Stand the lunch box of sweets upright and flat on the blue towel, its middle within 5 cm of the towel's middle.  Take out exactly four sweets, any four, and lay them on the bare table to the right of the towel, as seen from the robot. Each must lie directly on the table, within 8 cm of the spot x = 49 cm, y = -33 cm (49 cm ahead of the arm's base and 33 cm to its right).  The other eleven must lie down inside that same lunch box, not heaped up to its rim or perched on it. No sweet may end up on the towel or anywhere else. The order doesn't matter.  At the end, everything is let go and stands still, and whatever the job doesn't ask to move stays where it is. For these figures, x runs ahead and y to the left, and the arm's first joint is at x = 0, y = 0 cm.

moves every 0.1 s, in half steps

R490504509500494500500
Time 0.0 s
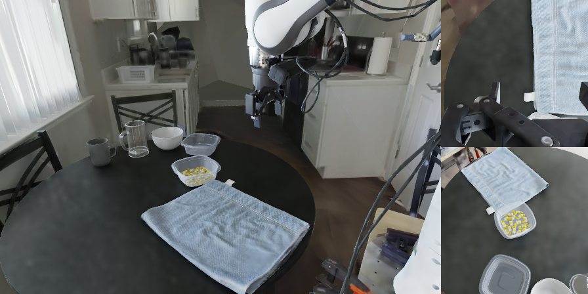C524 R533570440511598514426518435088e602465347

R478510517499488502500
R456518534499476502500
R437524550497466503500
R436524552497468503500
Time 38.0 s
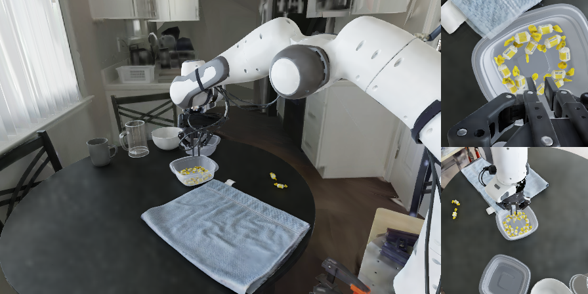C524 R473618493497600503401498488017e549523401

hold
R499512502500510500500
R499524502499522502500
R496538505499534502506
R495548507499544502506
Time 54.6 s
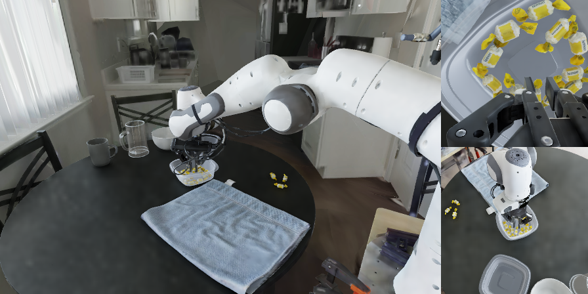C524 R469639499498599515400497508020e546542402

R487522512502500505500
R489518511502500505500
R492516510502500505500
R493514508
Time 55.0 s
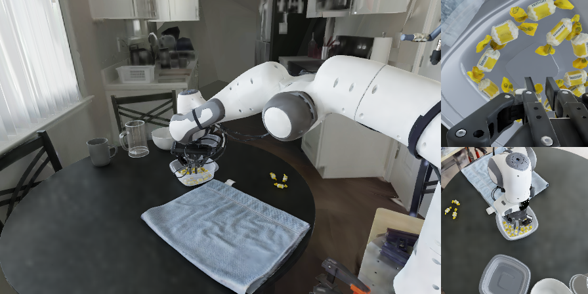C524 R468642500498599515400496508020e546546402

R493512508
R491512507
R494512504500500504480
R495512502500500504480
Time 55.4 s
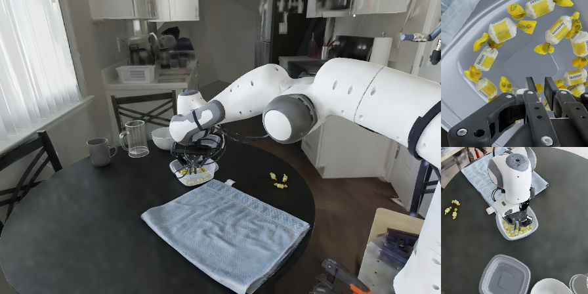C524 R468643500497599516400496507012e546547403

R496512500500500504483
R496512500500500504493
R496512500500500504493
R496512500500500504493
R496512500
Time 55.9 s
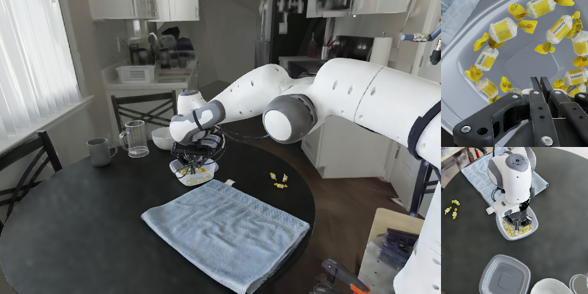C524 R468643500497599516400496508007e547547403

R496512500
R496512500
R498512499
R503498493
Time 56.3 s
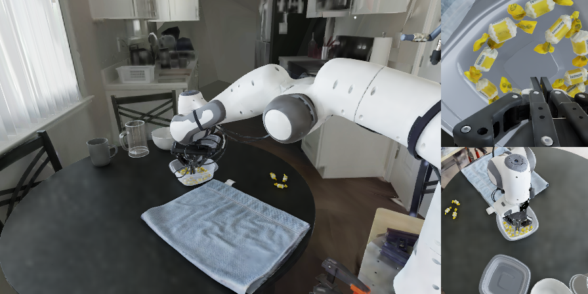C524 R467643501495599516400494508007e547547403

R508486486
R513466479
R519446473
R519404473
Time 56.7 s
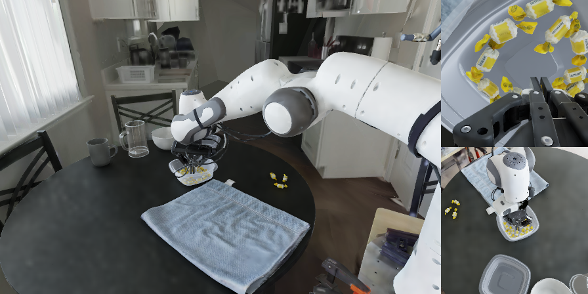C524 R467640501494598517401492508007e547542402

R517370474
R516370476
R521390474496498494493
R524430473494498493493
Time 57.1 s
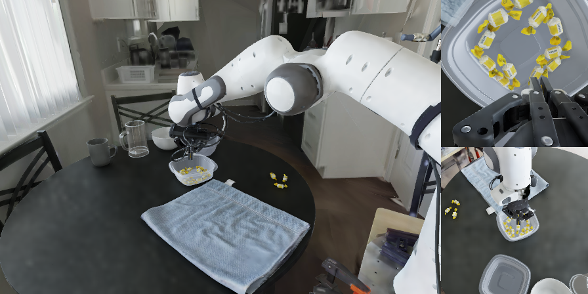C524 R466624501493598518401491508007e547531401

R525464475494498493493
R522484477496498494493
R521490480496496494493
R518486481498496495493
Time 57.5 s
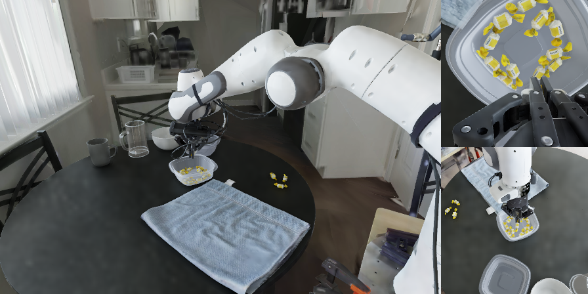C524 R467623500494598517401492509007e547528400

R515482484
R512480485
R512480485
R513480488
R513480488
R513480488
R513480488
R513480488
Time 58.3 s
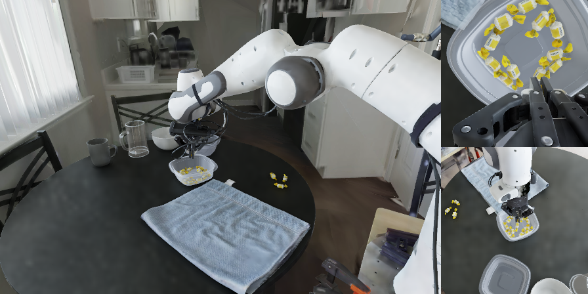C524 R467623499494598517401493508007e547527400

R513482488
R513490488
R512498492
R511506494
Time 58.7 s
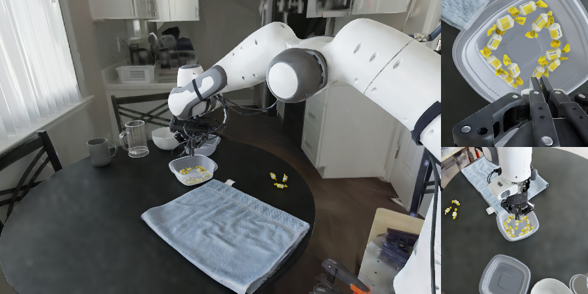C524 R468620498494598517401493507007e547524399

R510508497
R509508499
R507506498
R506506500
R506506500
R506506500
R506506500
R506506500
R521506495499500497493
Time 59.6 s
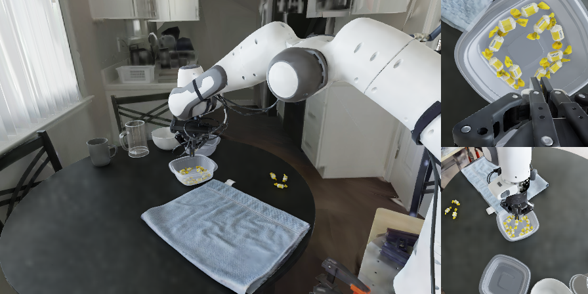C524 R469621497495599516400494507007e548523399

R536506491497502497493
R562504484496504499493
R582502479494504498493
R595500473494504500493
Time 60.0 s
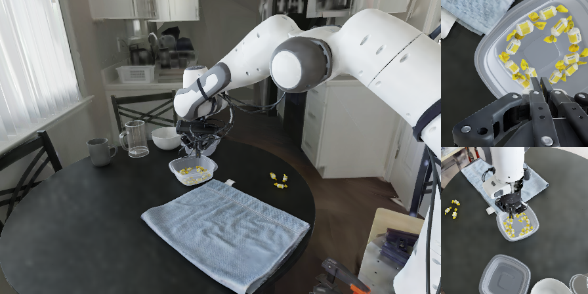C524 R476622496497599515400496509007e549518398

R601500467491506501493
R604500462491506501493
R602500459491506501493
R577498464492506503493
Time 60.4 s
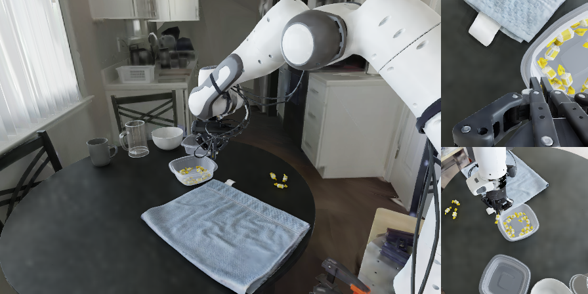C524 R491622492499599511401498511007e554508397

R576498466492506503493
R578498466492506503493
R587500466492506503493
R569500472493506506493
